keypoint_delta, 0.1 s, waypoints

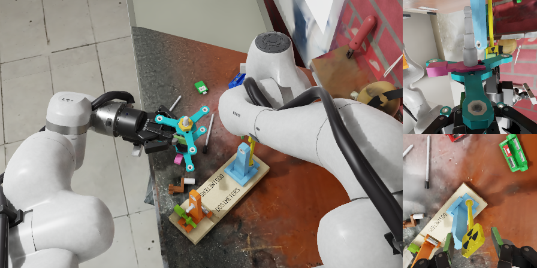R 136 1018 612, 0 100 0, 100 0 8, 62. L -40 989 587, 96 0 -27, 27 1 96, 22. Camera 1208, 0 86 51, 100 0 0

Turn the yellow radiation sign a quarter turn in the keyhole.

R500500500509500553491500447 L500500500495500479507501521
